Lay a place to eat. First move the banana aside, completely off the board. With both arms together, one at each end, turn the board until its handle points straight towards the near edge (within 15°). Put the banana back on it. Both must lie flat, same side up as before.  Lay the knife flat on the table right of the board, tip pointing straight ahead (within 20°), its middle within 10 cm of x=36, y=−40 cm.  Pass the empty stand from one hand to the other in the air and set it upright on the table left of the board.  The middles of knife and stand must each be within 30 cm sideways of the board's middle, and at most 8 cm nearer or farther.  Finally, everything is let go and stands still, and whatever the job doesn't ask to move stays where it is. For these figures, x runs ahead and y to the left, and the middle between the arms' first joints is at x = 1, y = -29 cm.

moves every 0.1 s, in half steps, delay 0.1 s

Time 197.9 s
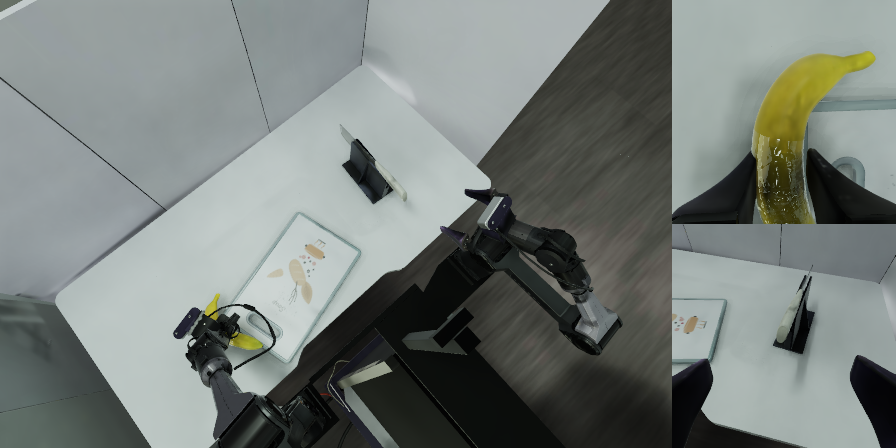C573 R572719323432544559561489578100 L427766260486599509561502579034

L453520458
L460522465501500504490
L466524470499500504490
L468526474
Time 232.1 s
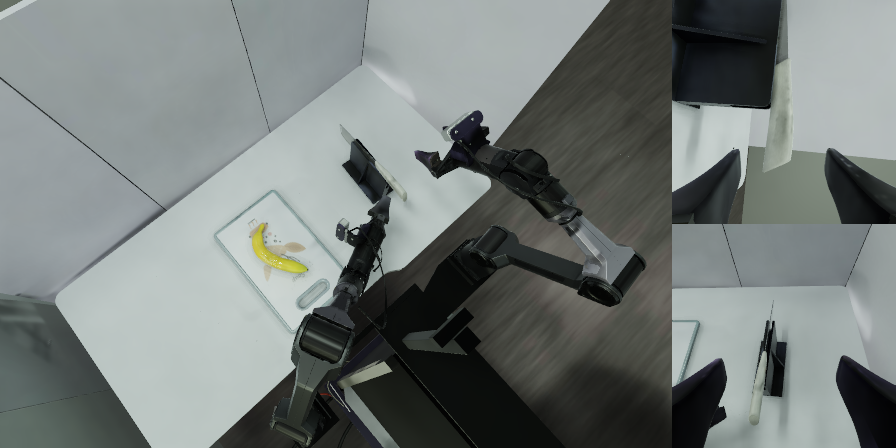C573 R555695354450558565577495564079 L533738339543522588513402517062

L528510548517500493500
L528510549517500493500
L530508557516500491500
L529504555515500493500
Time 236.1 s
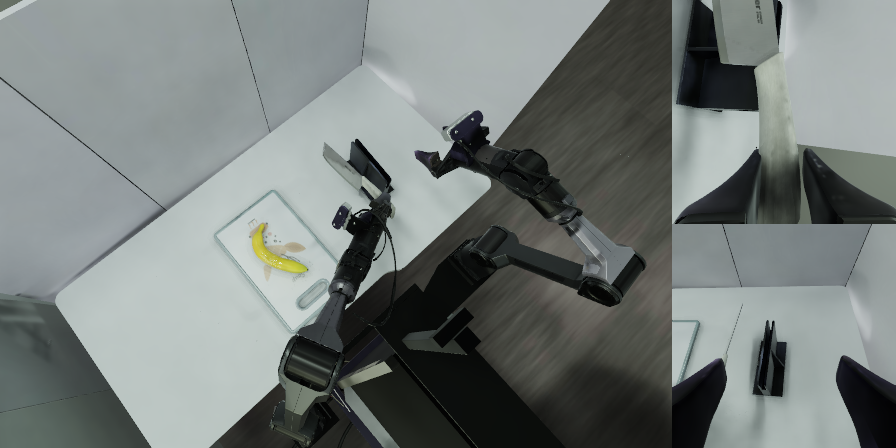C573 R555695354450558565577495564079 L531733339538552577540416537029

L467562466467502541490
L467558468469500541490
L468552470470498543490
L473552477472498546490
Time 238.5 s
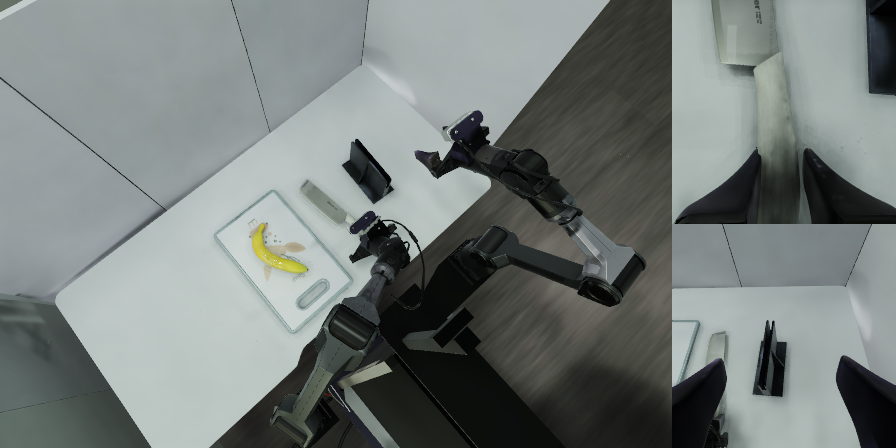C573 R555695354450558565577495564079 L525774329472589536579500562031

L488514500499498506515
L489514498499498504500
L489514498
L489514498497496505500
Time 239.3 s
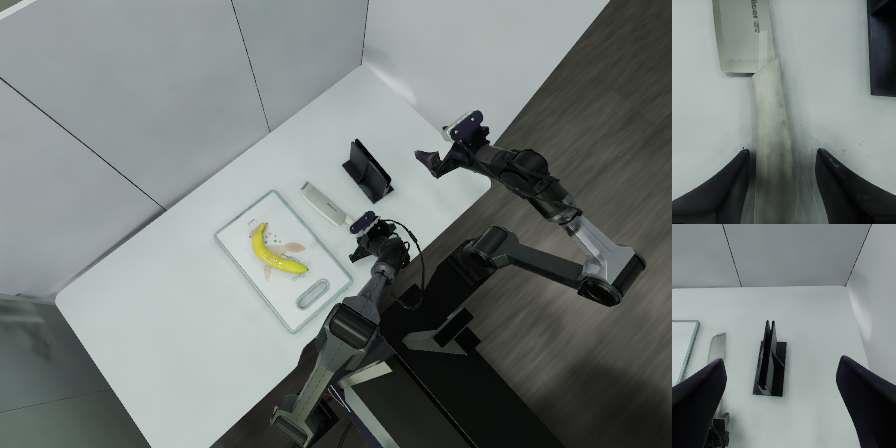C573 R555695354450558565577495564079 L524775329471589536579500562048

L495506497
L495506497
L495506497
L495506497
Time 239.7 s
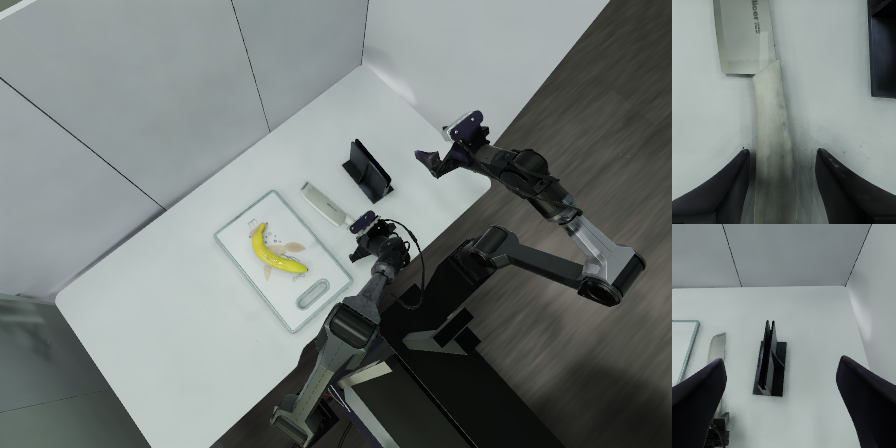C573 R555695354450558565577495564079 L524775330470588536578501562048

L497506496
L497504496
L497504496
L497504496
L497504496
L498504498
L498504498
L498504498
L501488494
L504472489
L502444481498504500508
L505418475498510498508
L513424483499510496500
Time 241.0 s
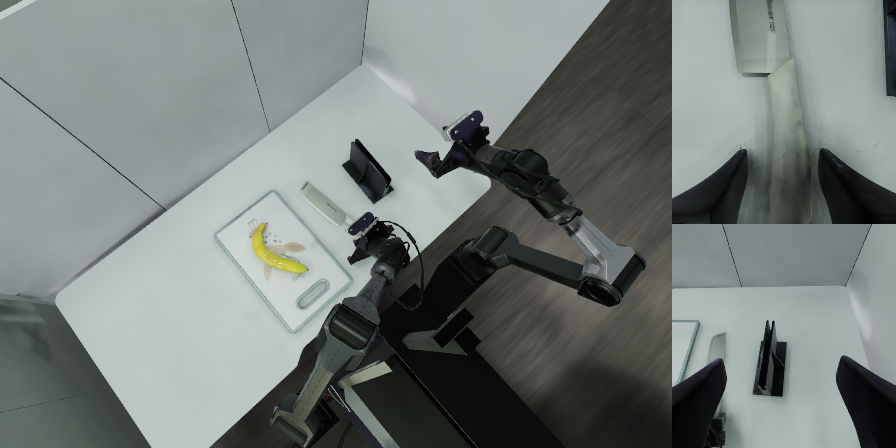C573 R555695354450558565577495564079 L522774327467589533577505563053

R496512499498500498477 L498422482497520495500
R492526500495500497477 L482426471491530496500
R492524500496500499488 L481436477493528495500
R488536502495502497500 L474434481495530493500
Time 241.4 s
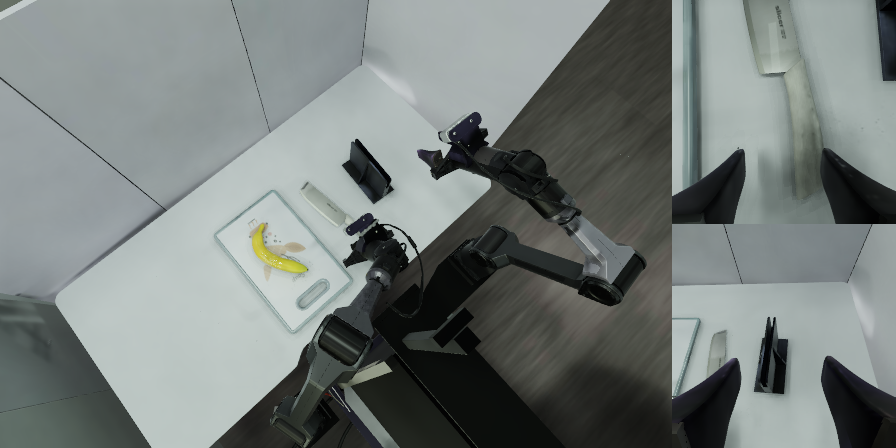C573 R555697353451560563577496564057 L520766321470591529583510554055

R483546505495502497500 L469430478494534491500
R483544505495502497500 L475436478496534491500
R481548506493502495500 L473432479500536490500
R479552506493502493500 L469428478504538489500
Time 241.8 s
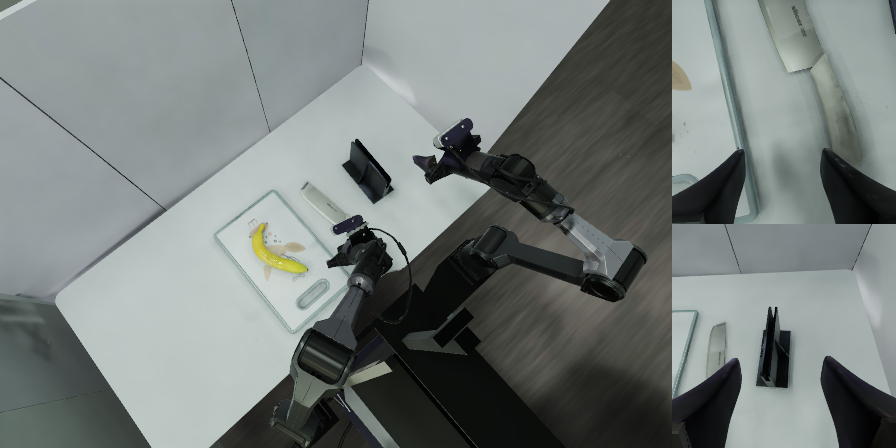C573 R553704353452563562578497563057 L513760315475593525590514540055

R479550506493502493500 L471430479506536491500
R479552506495502493500 L469428480510538490500
R479554506495502493500 L465426476513538491500
R479552506495500493500 L467426478513536491500
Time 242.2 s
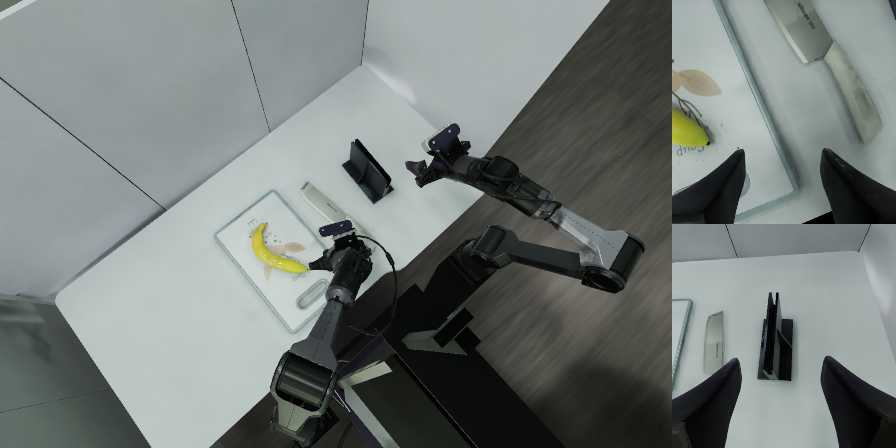C573 R550712353456568559579498562057 L506753309482595525597512523055

R478552504495500493500 L467424476517536493500
R476554505492500491500 L463422477521536494500
R478552504495502493500 L463426477524536495500
R478554504494502491500 L461424477528534498500
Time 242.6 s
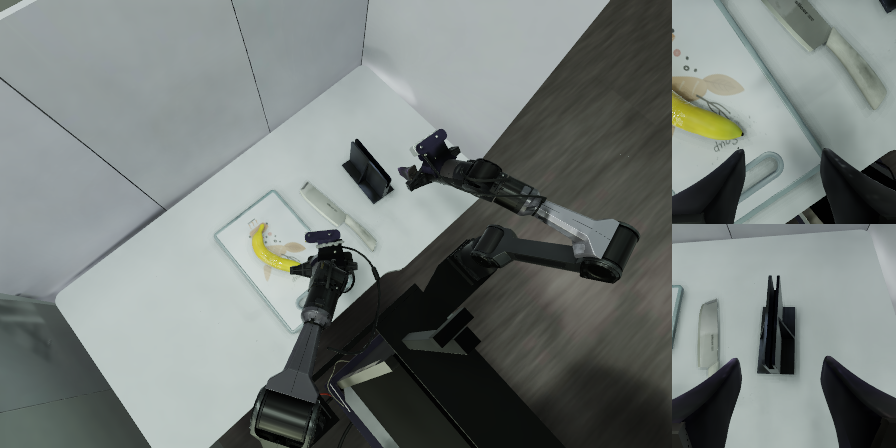C573 R548721353459572556579497561057 L499744301489595530599510505055

R478556504494502491500 L459422478531534502500
R478552504494500491500 L464426481531530502500
R480550502495500493500 L466430484532528506500
R480544502495500493500 L471434487532522506500
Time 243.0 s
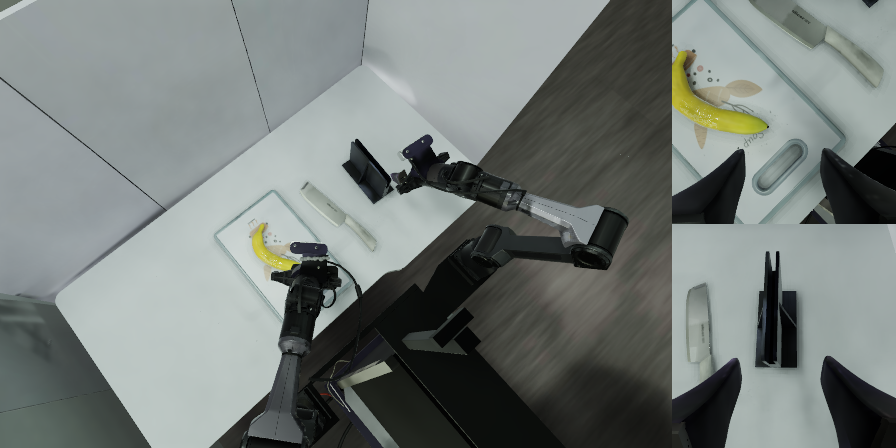C573 R545731354465578552580496560057 L492737294494592539599511489055

R482540502496500493500 L474440491532518506500
R486532503497500495500 L479444496529516504500
R488526502 L484448499527514505500
R490518502 L493456505523510504500
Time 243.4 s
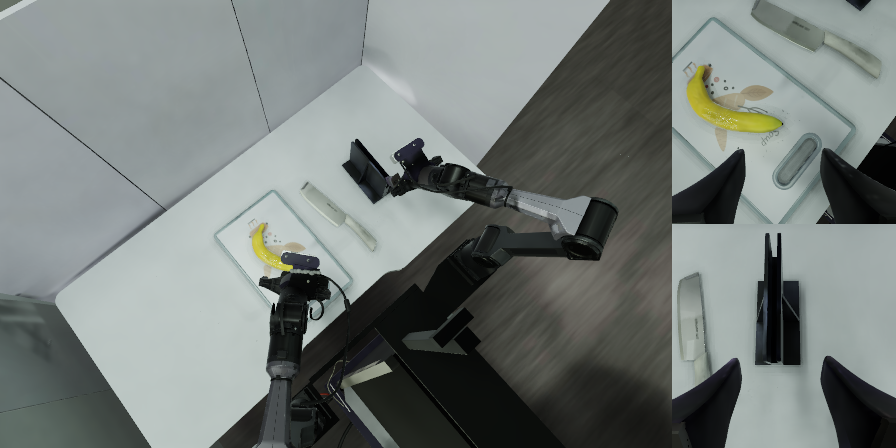C573 R543736354468580550581495559057 L487732290495588547597515481055

R492516500499498496500 L493458507521506502500
R492516500 L493458507521504502500
R492518500 L491456506521506502500
R492518502499498496500 L491456506523506504500
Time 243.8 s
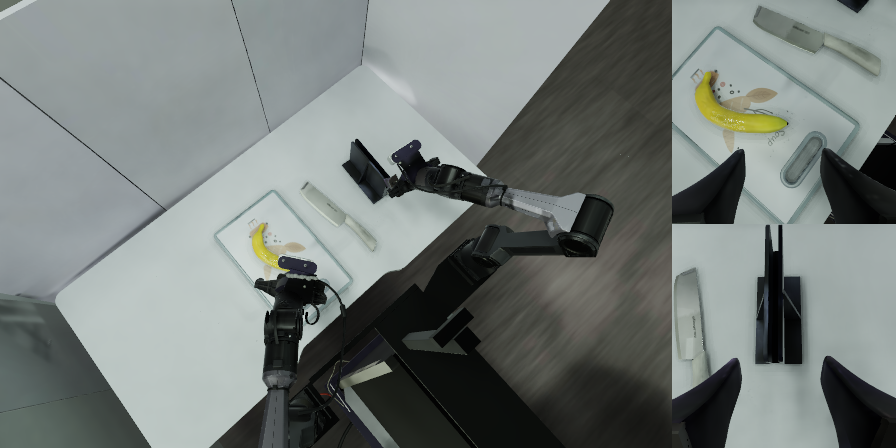C573 R543739354469581549581495559057 L485730289495587550596518478055

R492518502 L491458506523506504500
R492516500 L493460505521506504500
R492510502 L496462509519504502500
R494508499 L500464512516502501500
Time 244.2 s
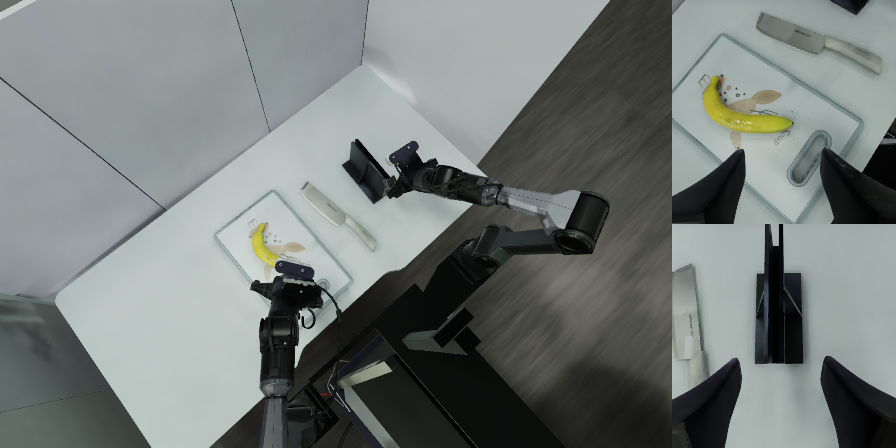C573 R542741354470582549581494559057 L484728287495585553595520476055

R496506501 L502466512516500499500
R496506501 L502468512516500499500
R496504501 L502468512516500499500
R496504501 L502468512516500499500
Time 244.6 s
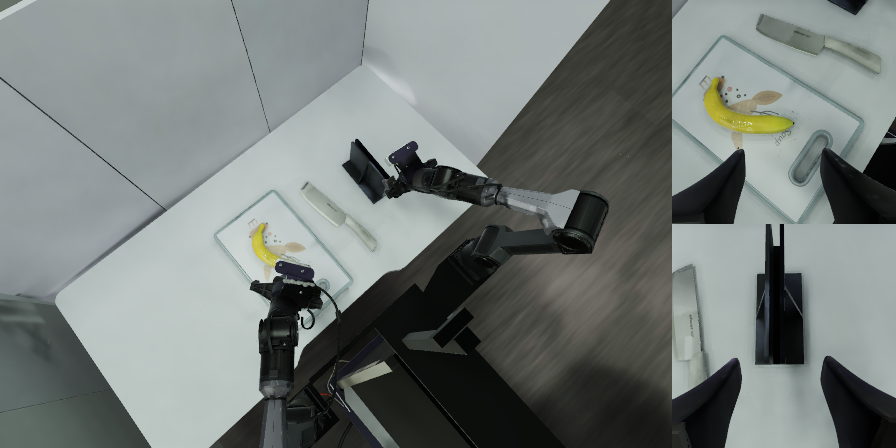C573 R542741354470582549581494559057 L484728287496584554595521475055

R498504498 L500474512512500500500
L500482508508500500500
L501488506
L501492504
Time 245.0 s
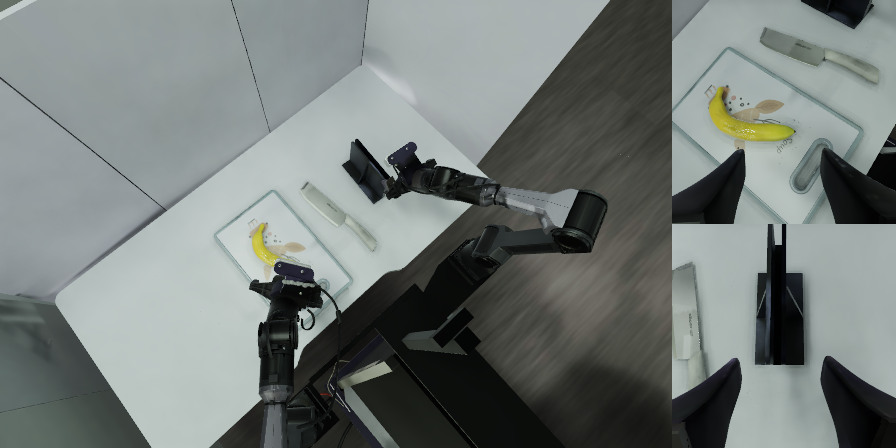C573 R542742354470582549580494560057 L484725288496582558595521477055

L498494502
L498496502
hold
hold
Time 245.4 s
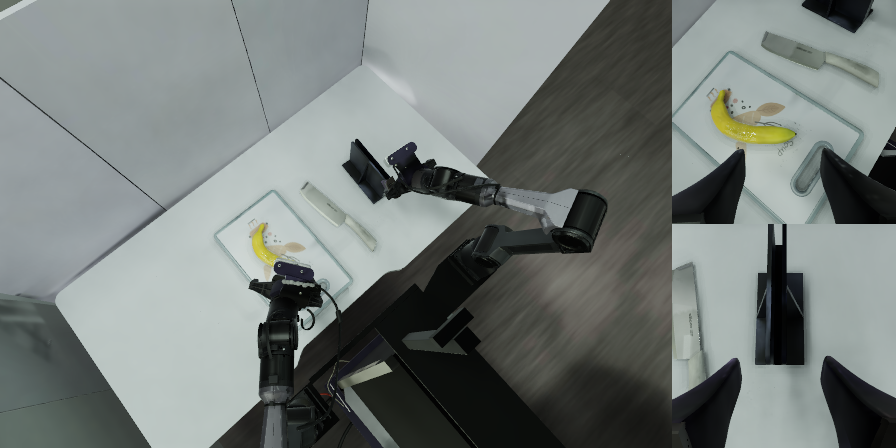C573 R541742354470582549580494560057 L484724289496581559595522477055

hold
hold
R490520510498502498500
R480540520
R471558530
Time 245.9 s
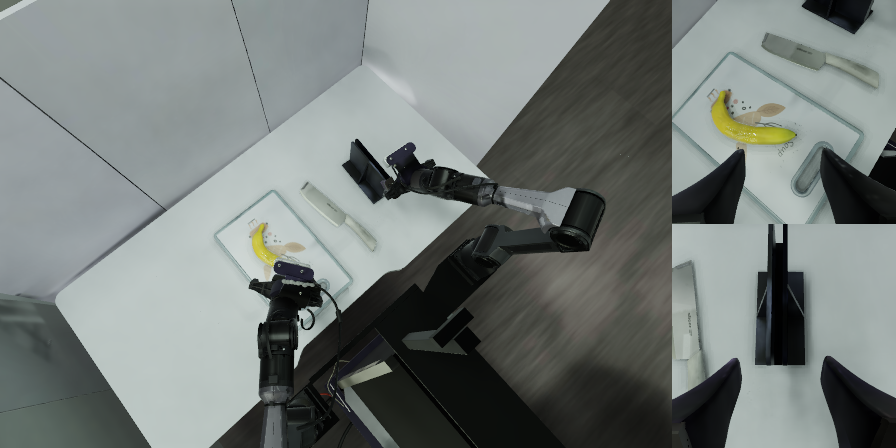C573 R541744354471583548580493560057 L484724289496581559595522477055

R467564537
R475550529
R482536524
R487526519
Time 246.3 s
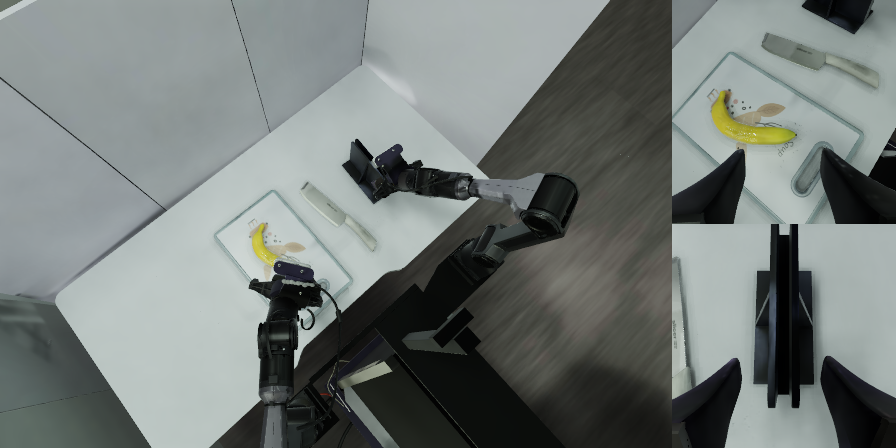C573 R536753359471583548580493560057 L484724289496581559595522477055

R495516515502502502460
R498508511502504502460
R502500508500504502465
R503500504500502500485
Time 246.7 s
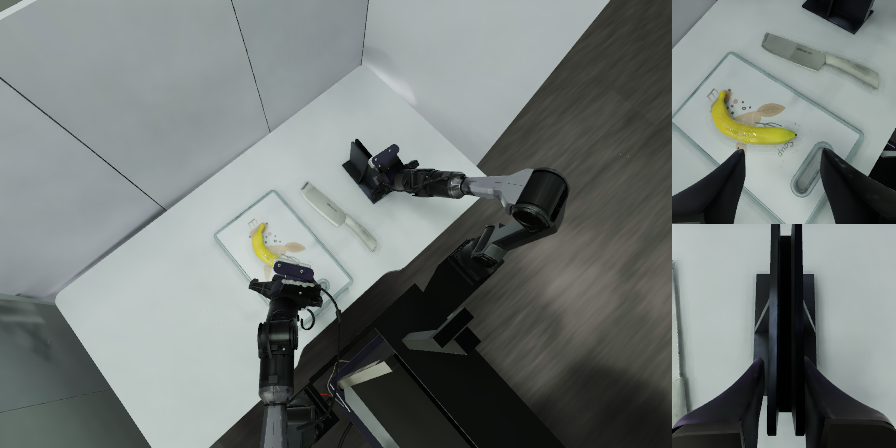C573 R534756360471582549580493559021 L484724289496581559595522477055

R505500503500500500489
R505500503500502500489
R505500503500502500489
R504470501
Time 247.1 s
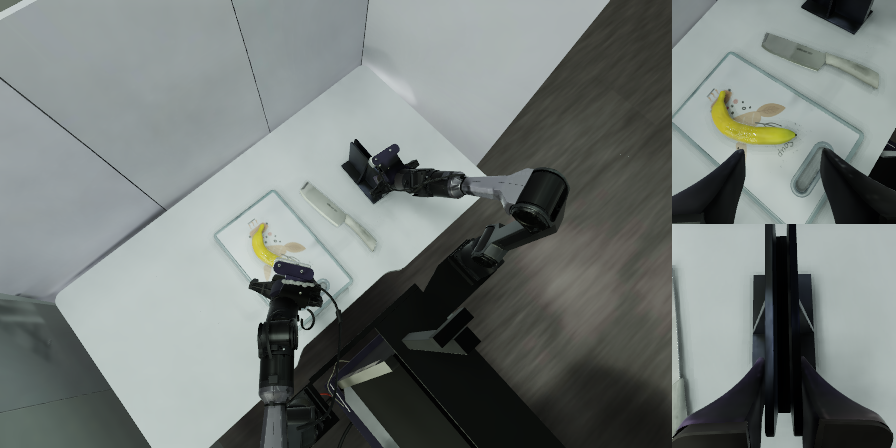C573 R534756360471582549580494559019 L484724289496581559595522477055

R504440501
R502414502
R496396503
R493422504
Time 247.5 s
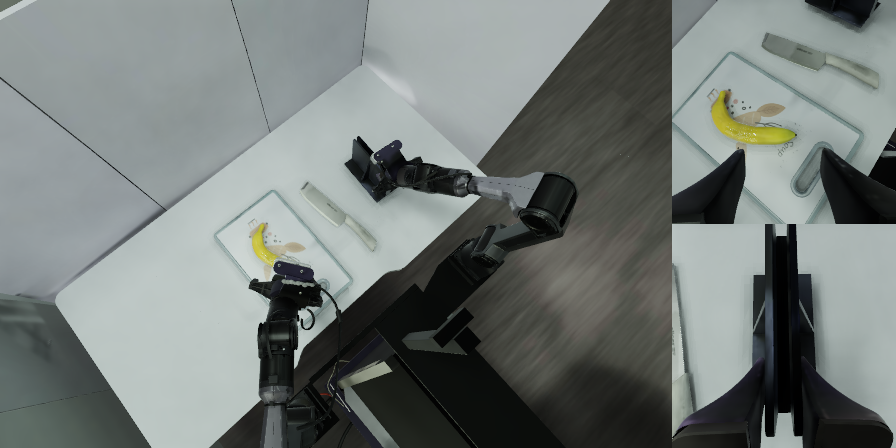C573 R536750360473583548581493558019 L484724289496581559595522477055

R494452501
R496474501
R494480501
R493478504
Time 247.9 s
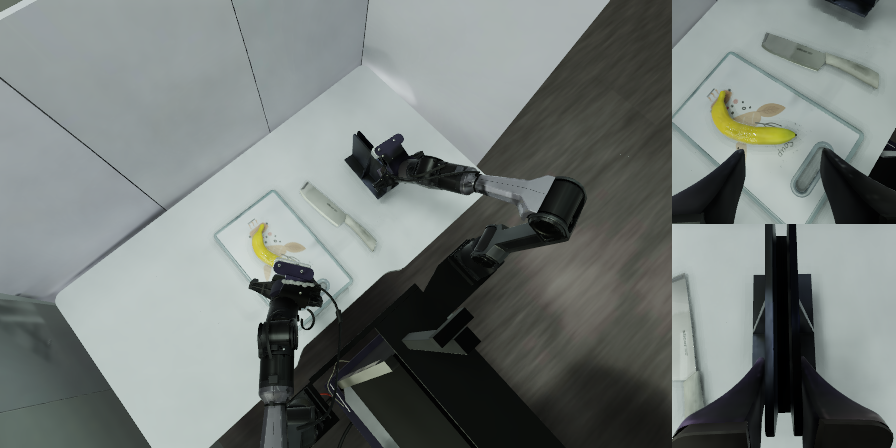C573 R536744360473584548581492559019 L484724289496581559595522477055

R493478504503500505490
R493482504
R494488501
R496494501
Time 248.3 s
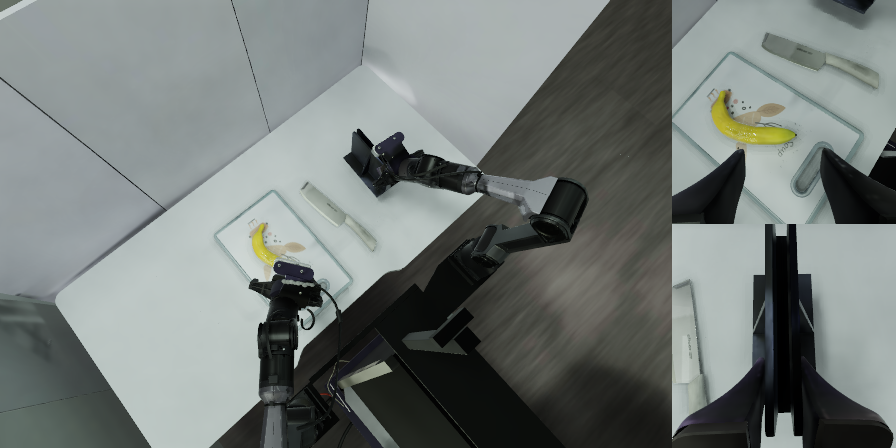C573 R535742361472583549581493558019 L484724289496581559595522477055

hold
hold
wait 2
R496498491502492498490
R491498484501484496490
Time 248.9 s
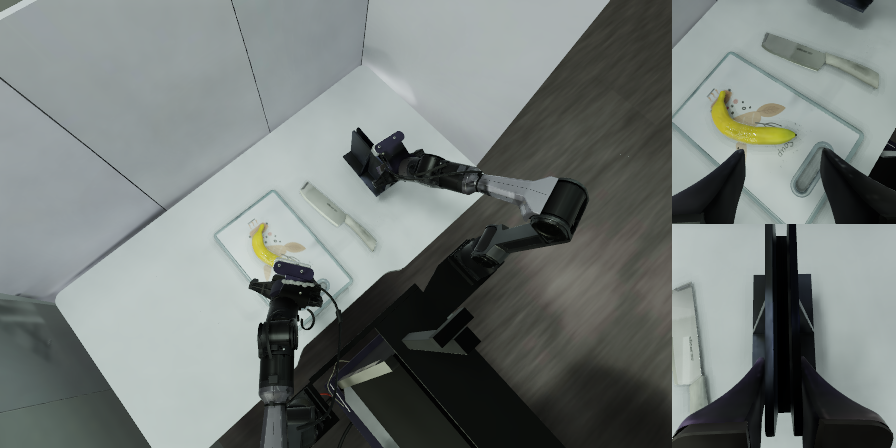C573 R535742361471582549581493559019 L484724289496581559595522477055

R482496471503470493490
R476494460503460493490
R473494454505454493490
R470492453505452493490
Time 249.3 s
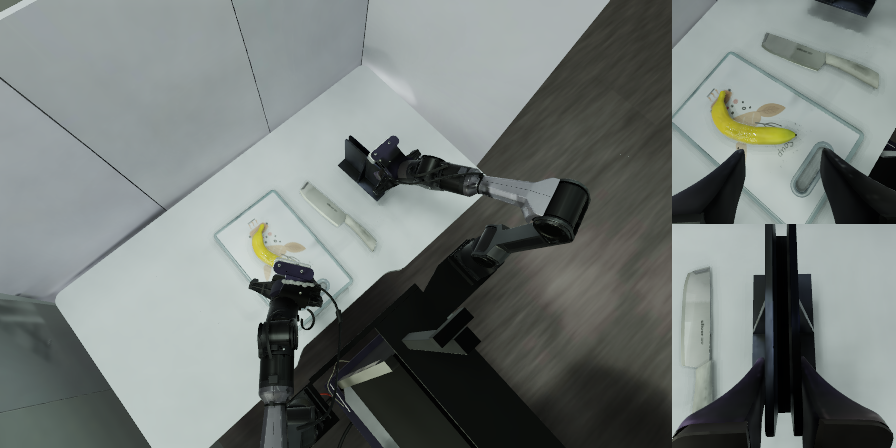C573 R532741356466583545570490571019 L484724289496581559595522477055

R470492453505450493490
R470492451505450493490
R470492451507450495490
R470492451507452495490
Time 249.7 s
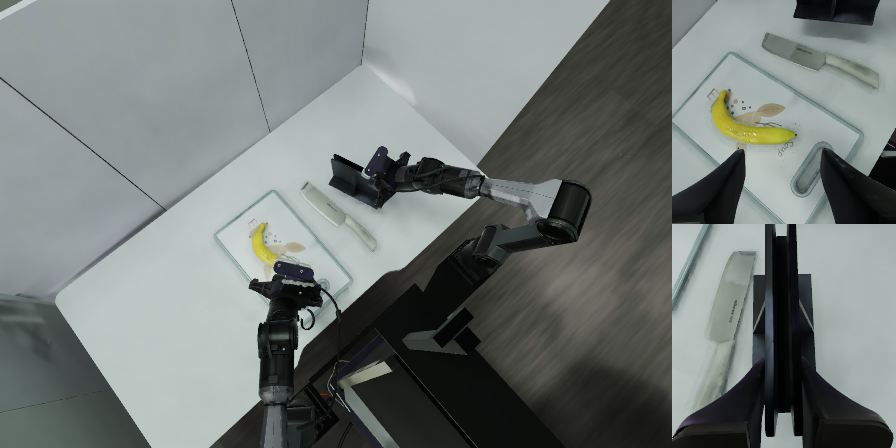C573 R528740349459584536547486587019 L484724289496581559595522477055

R470492453507452496490
R470492453508452498490
R470492451506450501490 L502498500498508502500
R470492451508450500490 L502496502499516504500
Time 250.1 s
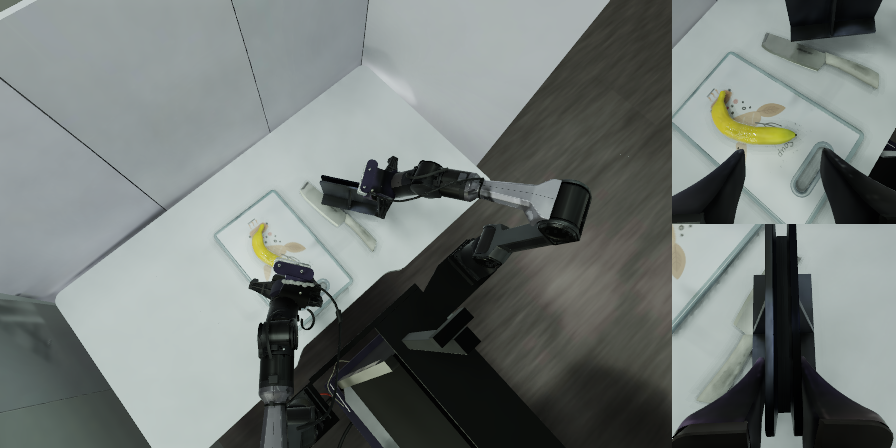C573 R524739341452583527522482596019 L484724289496581559595522477055

R468492451508450500490 L507494503498530511500
R468492451509452502490 L511494504496538511500
R468494451509452502490 L513494506494544511500
R470498451509452502490 L513494506496546511500
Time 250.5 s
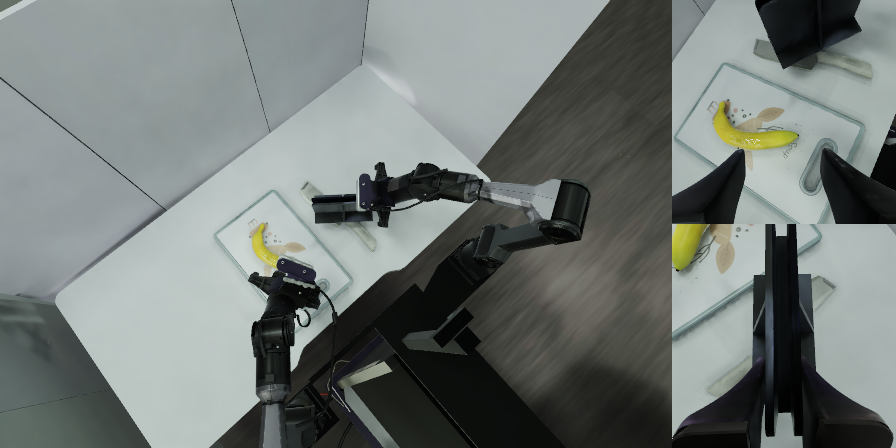C573 R519736334444581516494477597019 L484722289500581559589527463055

R470500451509452502490 L515494505500548510500
R470500449509454502490 L515494503502548508500
R470500449509454504490 L515492503504548507500
R470498449509454506490 L515492505505548507500
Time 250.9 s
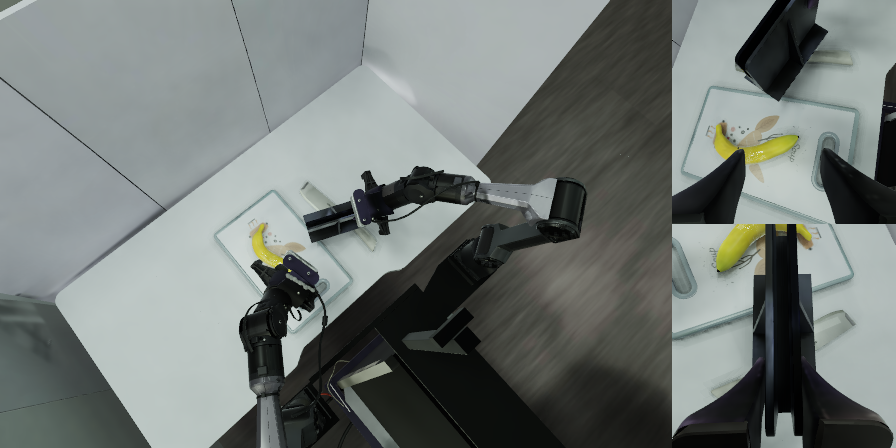C573 R515735327440579505469471591019 L486720289510581558574533442055

R470498449510454508490 L515494503507540505500
R470498449510454508490 L513498504507532503500
R475500458507464507490 L518522517504520499500
R482502469503474505490 L522540530502510498500
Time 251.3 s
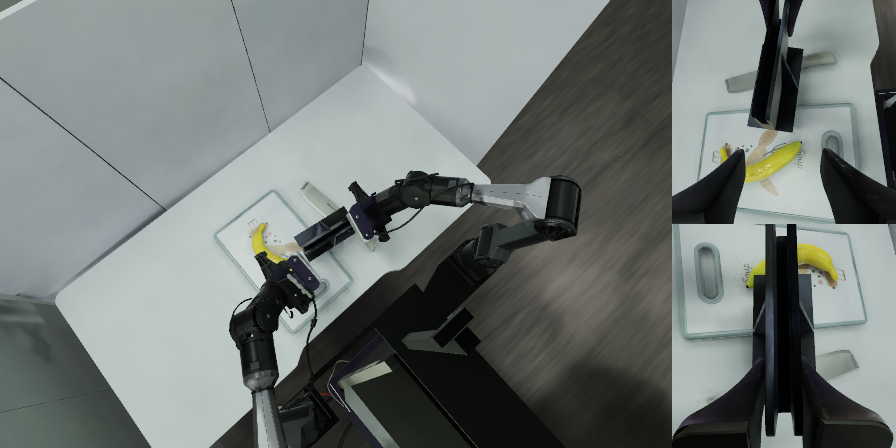C573 R510734319436576494449463577019 L487719289519579559559538429055

R488504478500482502490 L521550537
R491506485498490500490 L518538527
R494508491 L514534522
R496508493 L514530520
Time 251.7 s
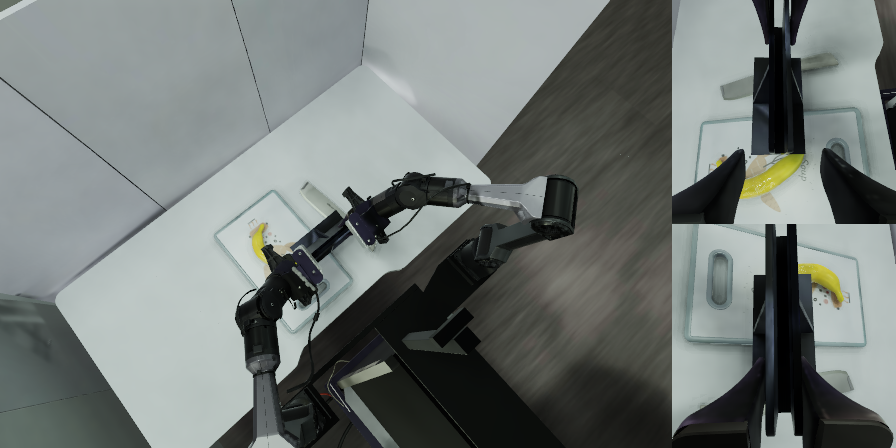C573 R508733316435575489442460570019 L489725293521578559558539428055

R497508495 L516532519
R497508495 L516530517
R499508494 L513526514
R499506496 L513524512
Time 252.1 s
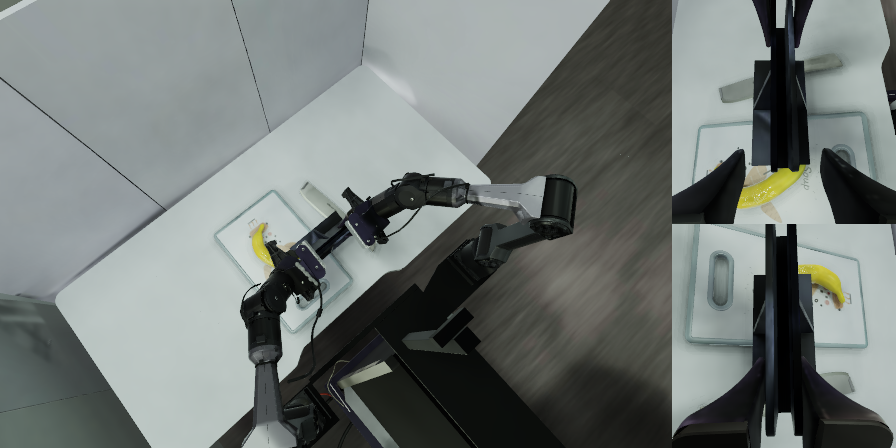C573 R508734316435575488441460571019 L490728296521578559557539428055

L512524510
L512524510
L512522508
L511518506498500498460
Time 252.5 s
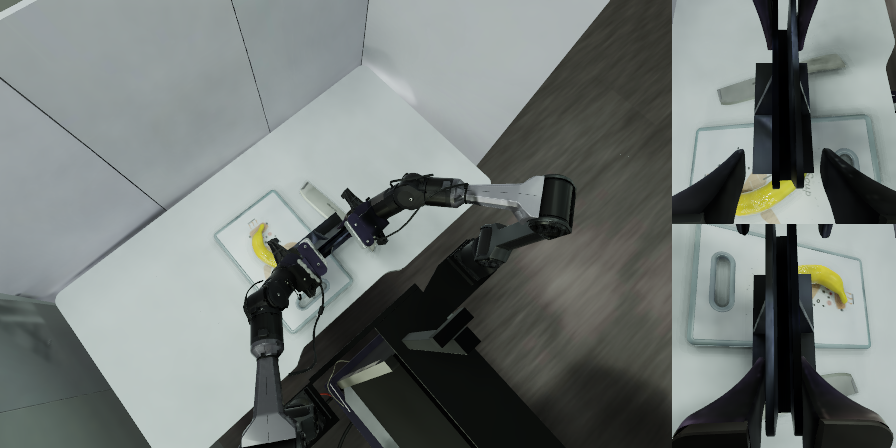C573 R508734316435575488441461571019 L491731298521578559558539428055

L509514502498500498460
L508512500498500498466
L504508501500500498486
R501502496 L502508502500500498489
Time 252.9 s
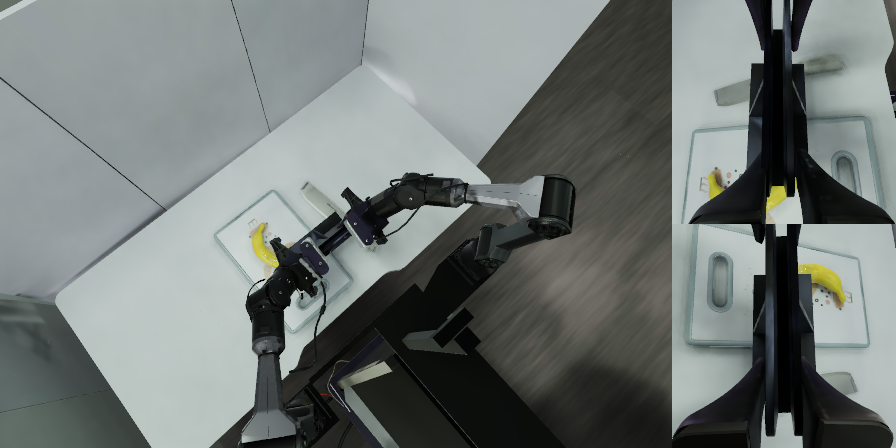C573 R508734316435575488442461572019 L492732298521578558557538428019

R501502496 L502508502500500498489
L502506502500500498489
L502506502
hold
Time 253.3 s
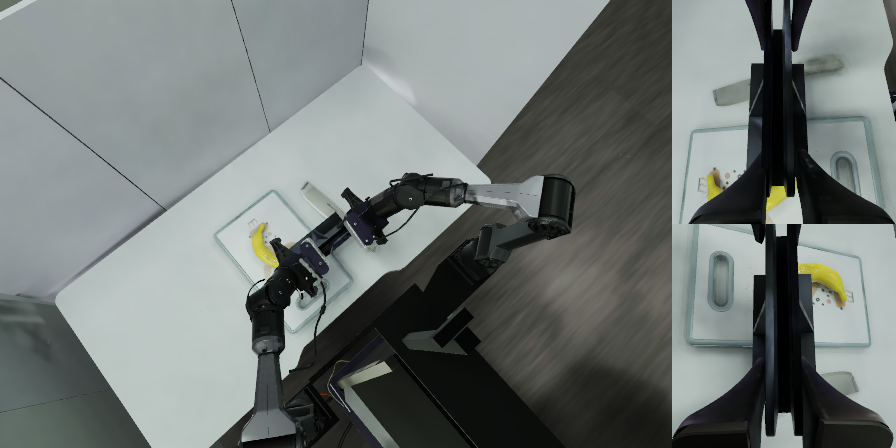C573 R508735316435575488442462572019 L492732298522578558558538427019

hold
R500496498
R500496498
R500496498
